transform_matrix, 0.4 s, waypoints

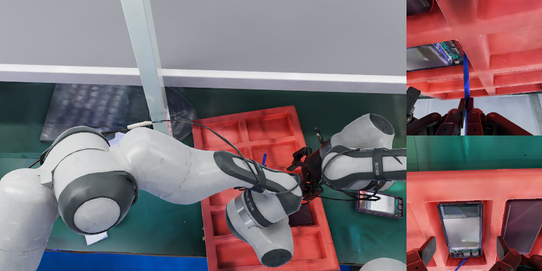R 400 -263 49, -10 42 -90, -99 -15 4, 84. L 425 -171 82, 84 -1 -55, 4 100 4, 8. Camera -27 -21 1130, 47 3 -88, 5 -100 -1
right matrix: 0.119 -0.988 -0.098 0.400 -0.894 -0.150 0.423 -0.263 -0.433 0.038 -0.901 0.049; gripper: 0.084
left matrix: -0.545 0.038 0.837 0.425 0.057 0.998 -0.008 -0.171 -0.836 0.044 -0.547 0.082; gripper: 0.008

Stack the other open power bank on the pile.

right matrix: 0.133 -0.985 -0.108 0.405 -0.881 -0.167 0.442 -0.234 -0.454 0.036 -0.890 0.042
left matrix: -0.542 0.035 0.840 0.425 0.055 0.998 -0.006 -0.171 -0.839 0.043 -0.543 0.082; gripper: 0.000
